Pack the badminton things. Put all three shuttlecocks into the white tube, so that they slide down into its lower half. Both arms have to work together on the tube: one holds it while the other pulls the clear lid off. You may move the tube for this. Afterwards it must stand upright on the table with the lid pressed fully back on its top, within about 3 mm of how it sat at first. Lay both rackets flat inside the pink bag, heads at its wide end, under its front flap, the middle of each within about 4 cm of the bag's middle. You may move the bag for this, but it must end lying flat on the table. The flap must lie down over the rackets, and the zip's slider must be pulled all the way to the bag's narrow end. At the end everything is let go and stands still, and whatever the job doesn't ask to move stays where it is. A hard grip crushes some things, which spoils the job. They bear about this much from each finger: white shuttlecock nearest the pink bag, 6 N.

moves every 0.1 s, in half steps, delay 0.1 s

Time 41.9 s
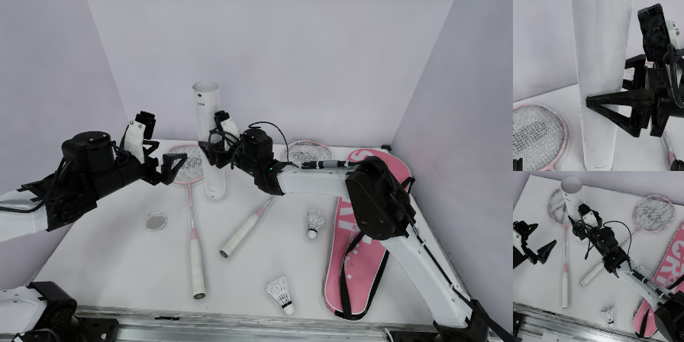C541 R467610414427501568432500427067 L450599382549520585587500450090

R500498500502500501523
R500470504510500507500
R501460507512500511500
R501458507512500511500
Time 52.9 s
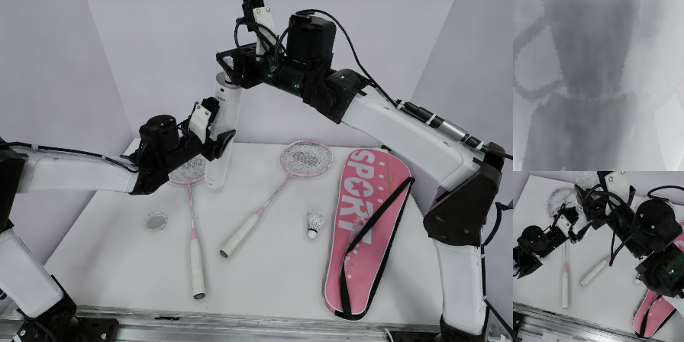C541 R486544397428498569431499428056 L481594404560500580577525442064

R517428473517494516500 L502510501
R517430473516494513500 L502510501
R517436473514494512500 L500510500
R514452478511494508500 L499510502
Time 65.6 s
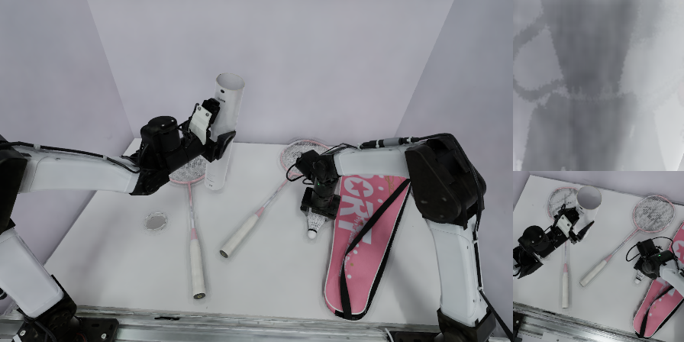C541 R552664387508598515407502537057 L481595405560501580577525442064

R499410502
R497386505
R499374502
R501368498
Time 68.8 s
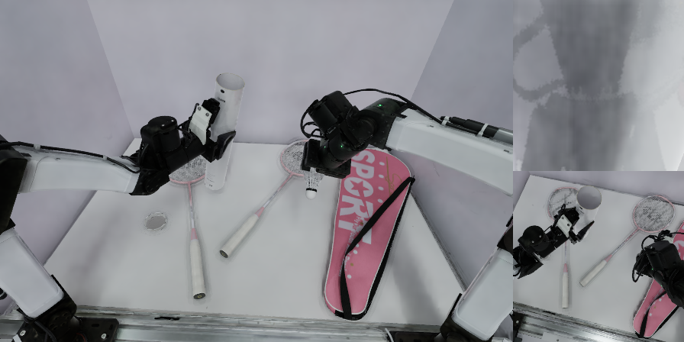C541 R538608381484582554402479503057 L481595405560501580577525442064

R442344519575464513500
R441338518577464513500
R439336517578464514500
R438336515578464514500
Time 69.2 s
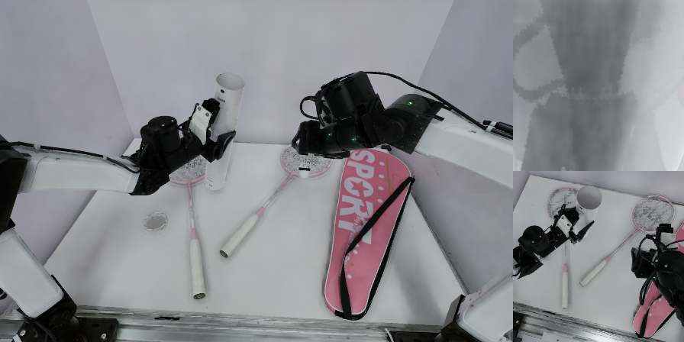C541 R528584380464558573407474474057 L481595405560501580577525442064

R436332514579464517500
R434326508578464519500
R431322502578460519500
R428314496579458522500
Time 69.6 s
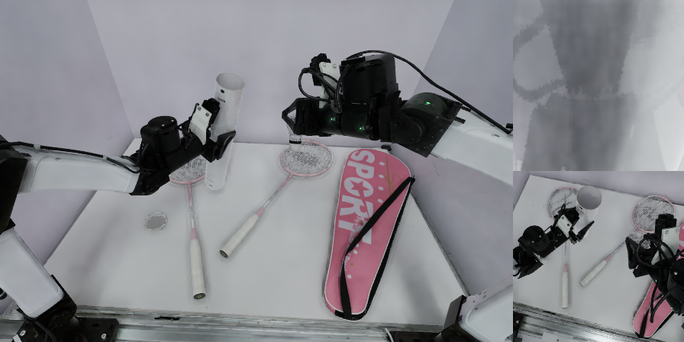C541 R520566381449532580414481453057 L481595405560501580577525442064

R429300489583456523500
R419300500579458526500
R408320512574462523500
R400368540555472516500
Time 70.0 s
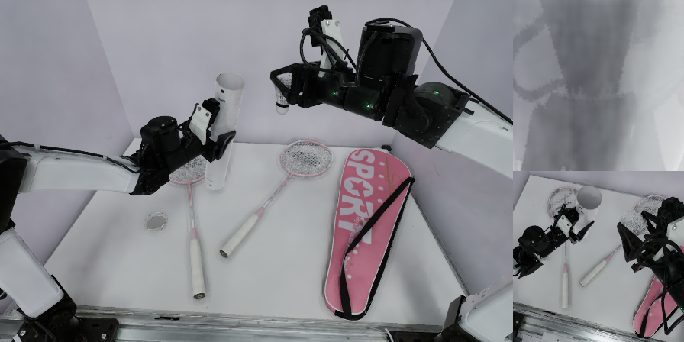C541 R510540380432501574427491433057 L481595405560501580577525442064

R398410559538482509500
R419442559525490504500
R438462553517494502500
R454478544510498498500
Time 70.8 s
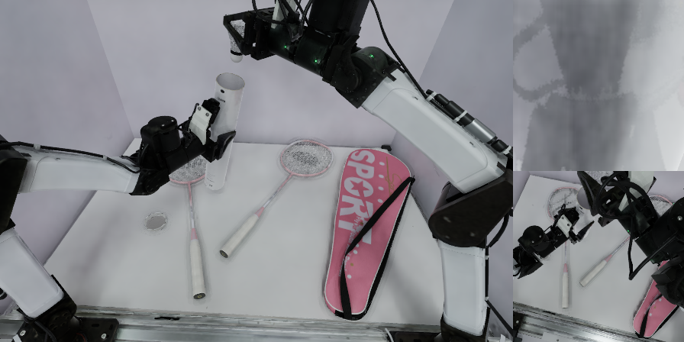C541 R491529392427488567433498426057 L481595405560501580577525442064

R494520515508500502500
R511460501517500511500
R514446499520500513500
R514454499517500511500
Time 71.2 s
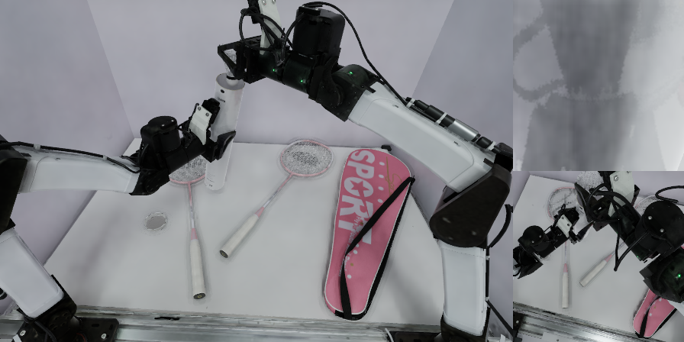C541 R488540394426495568432498426057 L481595405560501580577525442064

R514458499515500510500
R513460498513500509500
R511464497511500508500
R508474498509500505500
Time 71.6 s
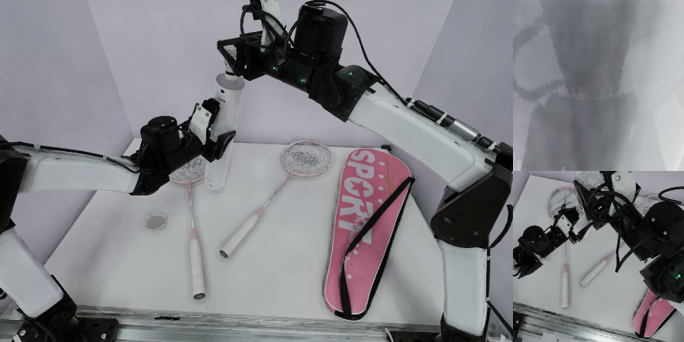C541 R488536393426490567433500426057 L481595405560501580577525442064

R504486500
hold
R500508504
R500508504
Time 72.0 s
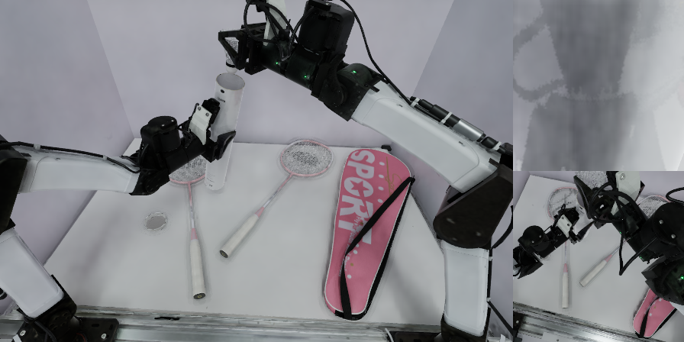C541 R489533393426486566433501426057 L481595405560501580577525442064

R500508504
R498508504
R498508504
R498508504
R497508501
R499508502
R497508501
R493532505
R487556511
R484574514
R486564513
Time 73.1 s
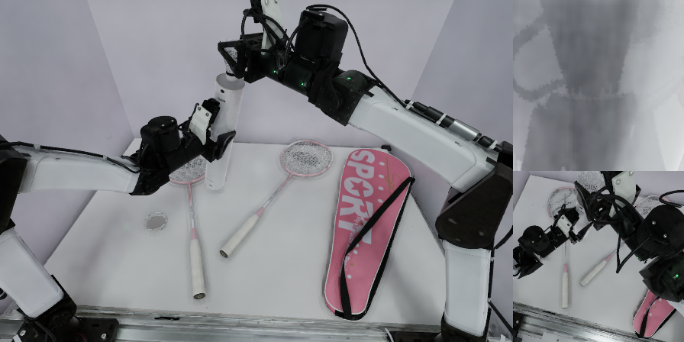C541 R487541394426491567433501426057 L481595405560501580577525442064

R491544509506500510500
R495528504509500514500
R503498499510500515500
R506478497510500515500
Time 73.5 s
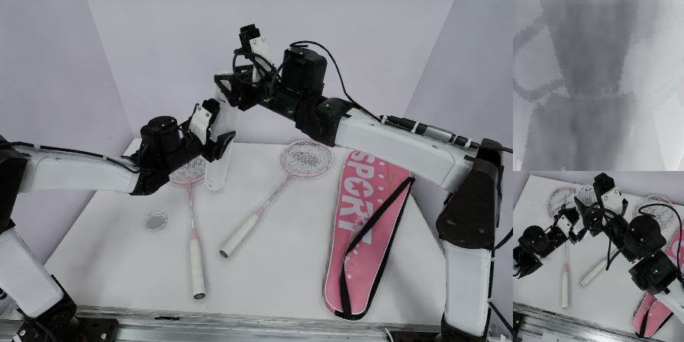C541 R484555397426494567433501426057 L480595405560502580577525442064

R504474493508498511529 L501494498
R504476493506498510529 L501494498
R504478493505498507519 L500494500
R504482493503500506500 L500494500
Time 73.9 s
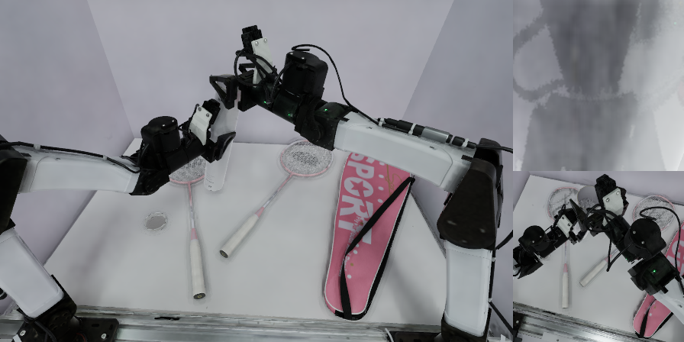C541 R485554397426490567433501426085 L480596405560502580577525442064

R506486494 L500496500
R505486496 L501496498
R503490495
R501492498
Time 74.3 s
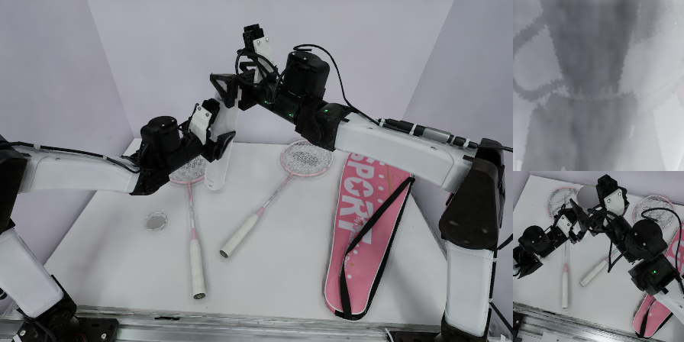C541 R485553397426488566433501426085 L480595405560501580578525442064

R526482477
R550472456
R582482439491502491500
R604486435485504485500
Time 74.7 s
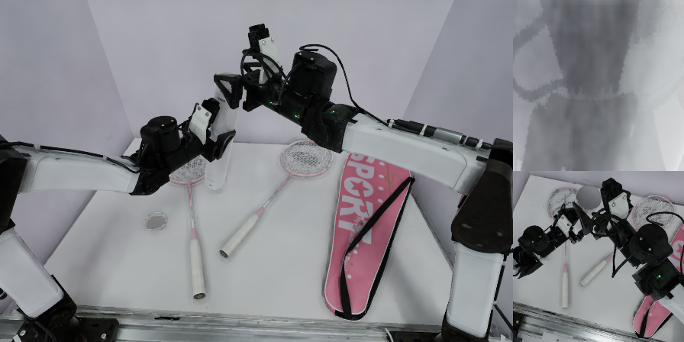C541 R491551392426488566433500426085 L480595405560501580578525442064

R610542450473508470500 L453496511497490496500
R605608469458510455500 L405492526495480493500
R594666480448510445500 L360488530491470491500
R587698481440510439500 L332490531489464487500
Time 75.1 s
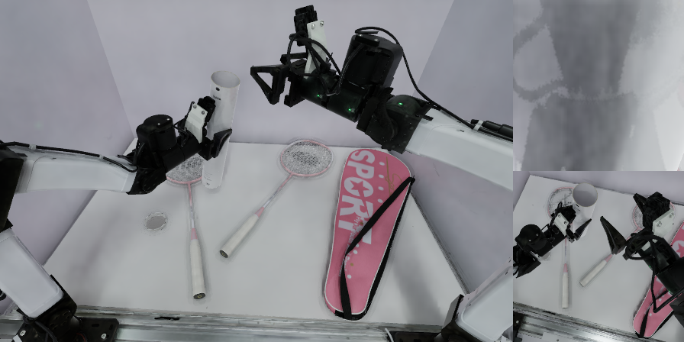C541 R510549382429500570430500429085 L471593408554499584582524447064

R592702467440510439500 L333498520487462486500
R600684453442508442500 L340514511484464487500
R605668438447508447500 L344530503480464487500
R608658433448508450500 L341538497478464486500
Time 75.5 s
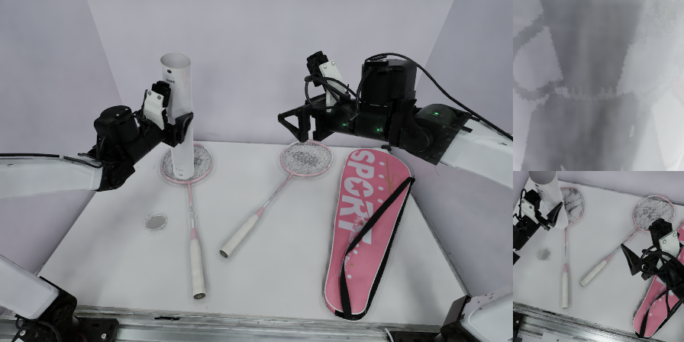C541 R523569378435530570427501432085 L448587410539495592591518462064

R608656424447508451500 L340536485479462484500
R610656420447508451500 L341538479480462483500
R611654414447508451500 L347542469480462483500
R612648408446508453500 L350548463481460481500
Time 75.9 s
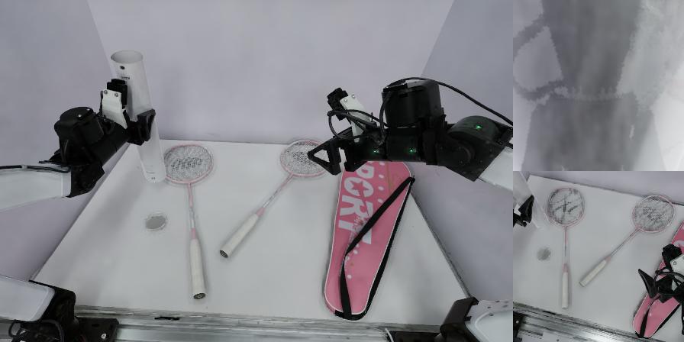C541 R539585367446553565424501435085 L423586408519495598598509481064

R613640402446506453500 L384578468482468483500
R616636396445506455500 L417602474482476486500
R585606421456504463500 L455620487485486490500
R551576446467500473500 L475616496488492493500
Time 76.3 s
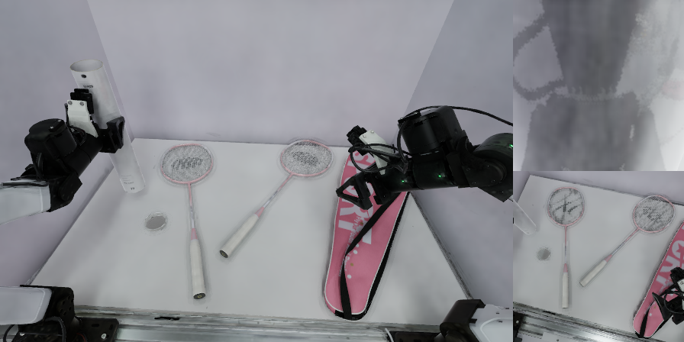C541 R555600355459573555421501439085 L406593402504499600600502496064

R522550471478498482500 L485584503494494494500
R510542485483498484500 L487556502497496496500
R508536489484498487500 L488536501502496496500
R508534489484498487500 L487532500502496496500
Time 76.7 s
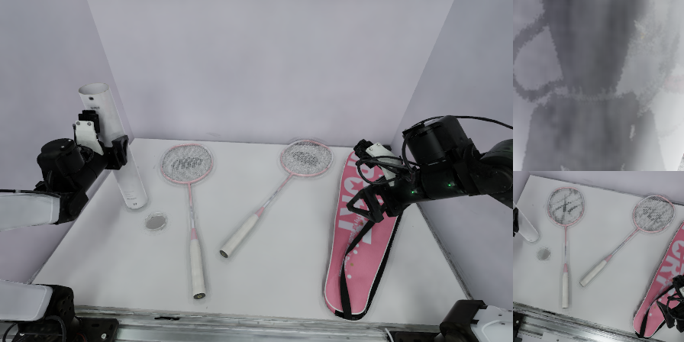C541 R559604351463578551420501440085 L405604402503501600600501497064

R506530492488498489500 L488536501497496496500
R503522495491498491500 L488536501495496497500
R502508496496498495500 L489530499495496497500
L489530499493496496500
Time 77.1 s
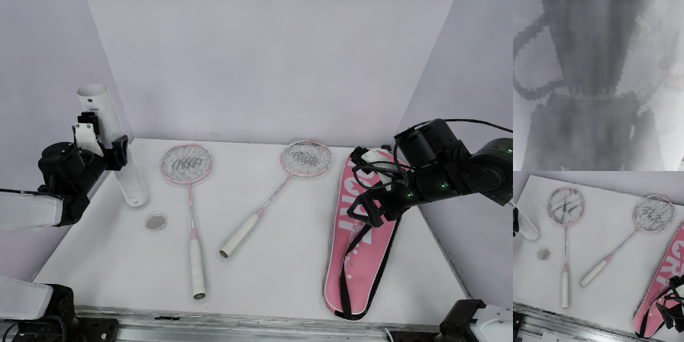C541 R559608350466582546420501439085 L405604402503499600600501497064

L489534499490496497500
R497496501 L489536499490496497500
R496494503 L491534500490496497500
R496494503 L494526499492496498500
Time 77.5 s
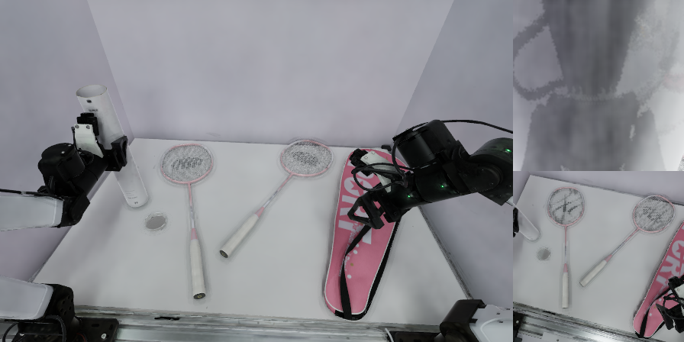C541 R560609350467583545421502439085 L404607402502500600600500498064

R498496504 L496512500
R498496504 L498512499
R498494504 L500512500
R496494503 L500512500
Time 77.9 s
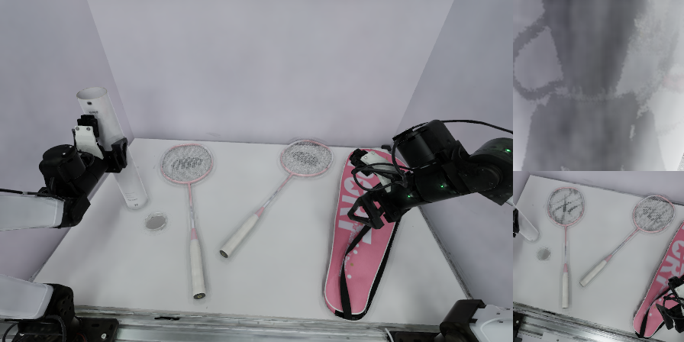C541 R560609350467583545421502439085 L404607402502500600600499498064

R496494503 L500512500
R496496503 L500510500
R498494504 L503510499
R498494504 L502510501
R498494504 L503510499
R498494504 L503510499
R499496502 L503510499497502501529
L500510500497502501529
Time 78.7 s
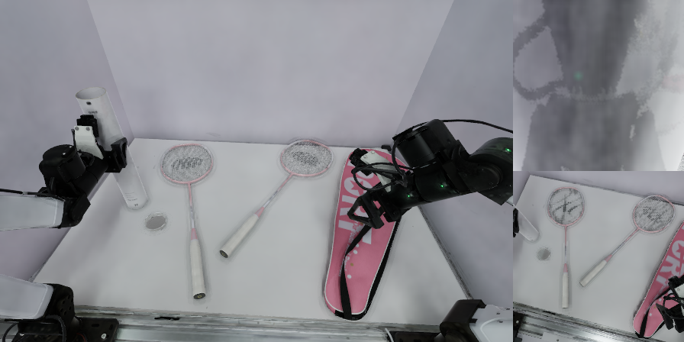C541 R560608350467583545421502439085 L404607402501501600600499499067

L500506500497502501522
L502490501
L502482501506500501500
L499478502506500501500
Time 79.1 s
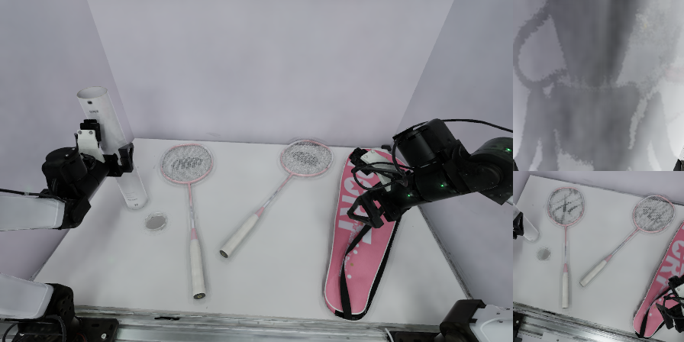C541 R560608350467583545421502439085 L404611402501505600600499499092

L499478502506500501500
L501478503506500501500
L499472472506500501500
L499464445506500501500
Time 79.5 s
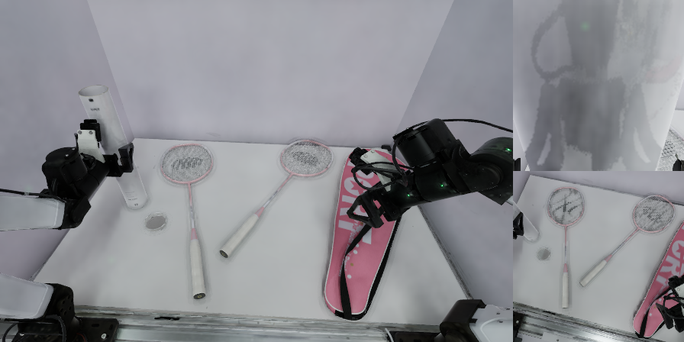C541 R559608350467583545421502439085 L404610401501505600600499499092

L498460418
L498478406
L503514409488500498500
L507544413475500496500
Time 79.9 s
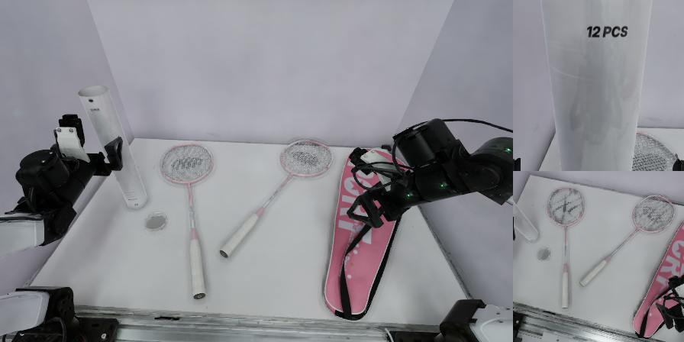C541 R559608350467583545421502439085 L403598389501494600600499499092

L533606447455502487500
L555656477436502480500
L574698494424500480500
L569722489417492486500
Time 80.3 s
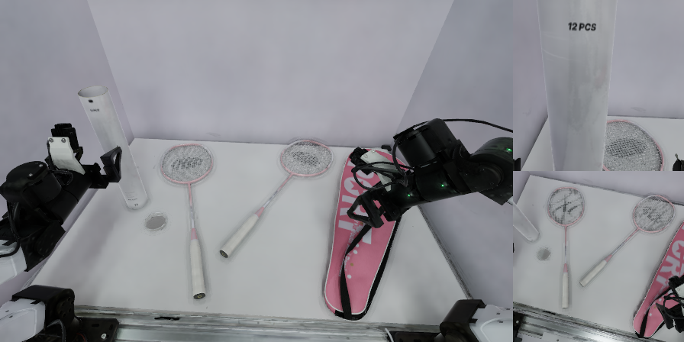C541 R560608350466582546421502439085 L410602380505503600600493495092

L556708466426484495500
L545684449436480502500
L533666434448476513496
L522658424454474523500
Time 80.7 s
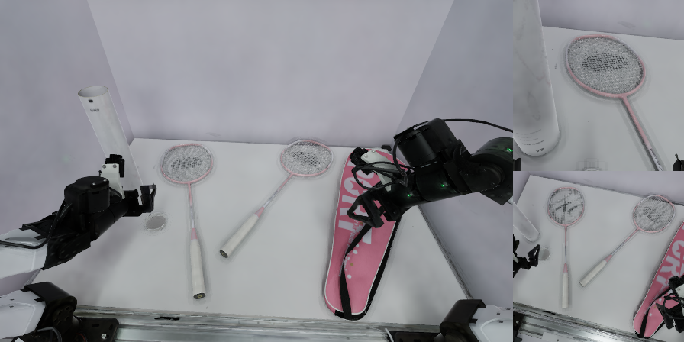C541 R560608350466582546421501439085 L424631376508539592599489496092

L500644436468476522500
L478628457482478517500
L464582479494478511500
L475532496505484503500
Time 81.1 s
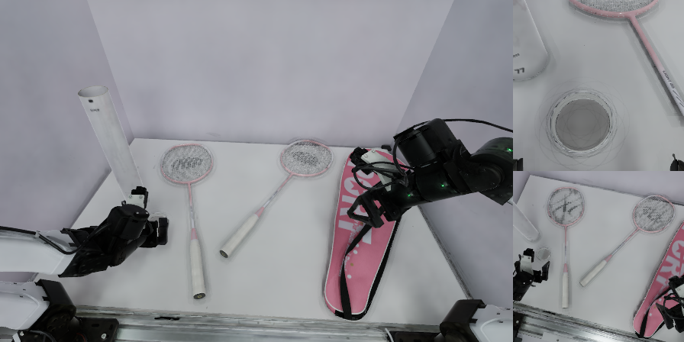C541 R560608350466582546421501439085 L427656365496559581600503502089

L492492507511488497500
L494488506511492497500
L491496500504494500500
L491500500504494502500
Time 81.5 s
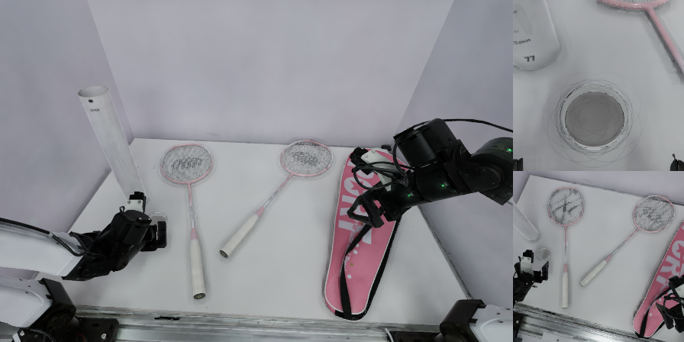C541 R560608350466582546421501439085 L427655367495555583600500506089

L492502498
L493504496
L496508495
L496508495
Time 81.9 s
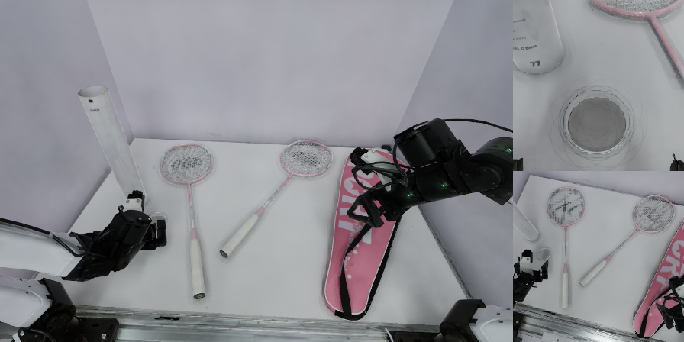C541 R560608350466582546421501439085 L426654367493554584600500508089

L497506496
hold
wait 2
L499514520
L496526541
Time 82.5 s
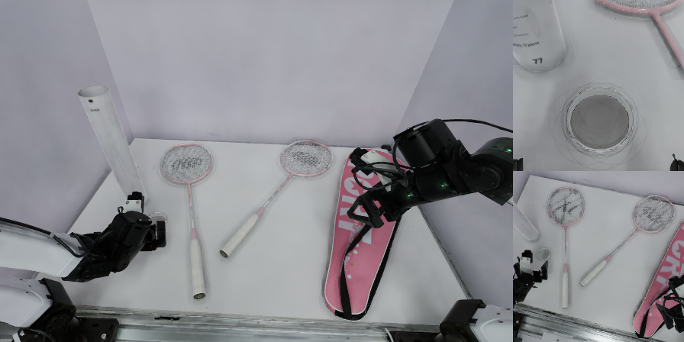C541 R560608350466582546421501439085 L426655367493554584600501508089

L498534560
L505528573505506496500
L521508575512510490500
L532496576516512486500
